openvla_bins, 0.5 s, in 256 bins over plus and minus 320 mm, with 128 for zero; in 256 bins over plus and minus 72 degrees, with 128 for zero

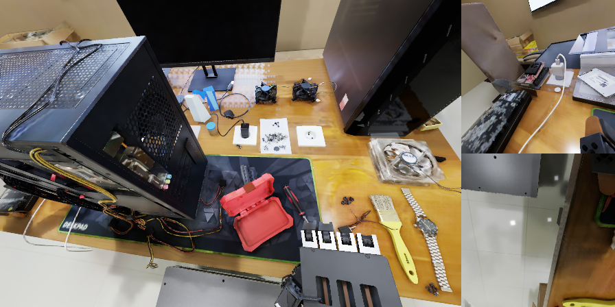R 204 241 392, 29 45 85, -64 75 -18, 42, tips -95 -77 146, -99 -118 148, -74 -135 149, -37 -90 41, -19 -109 34. L -510 -16 543, -32 -11 94, 57 -82 10, 97, tips -95 63 157, -137 165 150, -113 186 147, -37 90 43, -19 109 34. Camera 499, -12 -52 -84

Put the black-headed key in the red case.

128 128 127 128 128 128 41 128 127 127 129 130 127 133 135 125 128 128 128 128 128 128 128 128 128 128 128 128 162 128 128 128 128 128 128 128 128 128 128 128 128 128 128 128
